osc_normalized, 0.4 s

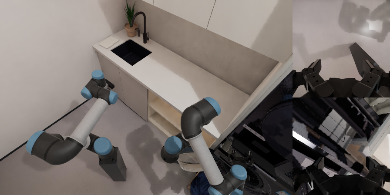R -68 -697 1019, 83 -53 -18, 33 73 -60, 85. L 326 255 1067, -2 2 -100, -66 -75 0, 85. Camera -414 -53 2114, 59 -1 -81, -1 -100 0

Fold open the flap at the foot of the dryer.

[-0.062, 0.063, -0.101, -0.034, -0.050, -0.042, -1.00, 0.000, 0.000, 0.000, 0.000, 0.000, 0.000, -1.00]
